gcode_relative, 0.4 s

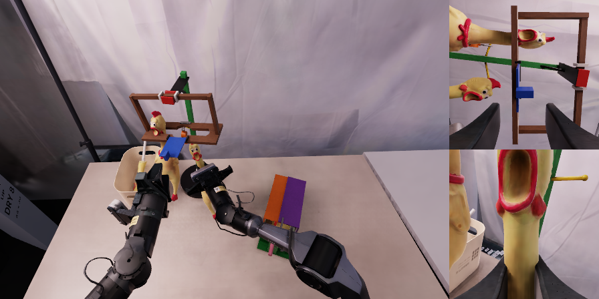R 466 124 273, 91 39 -11, 41 -89 19, 17. L 315 211 428, 100 -7 1, 0 12 99, 41. Camera -63 51 894, 70 -1 -71, -3 -100 -2

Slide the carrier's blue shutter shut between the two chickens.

T1 G91 G1 X-0.2 Y0.8 Z-0.3 A-0.3 B-0.2 C0.4 S0.0
T2 G91 G1 X-0.1 Y-0.4 Z-0.1 A-0.2 B-0.1 C0.0 S40.2
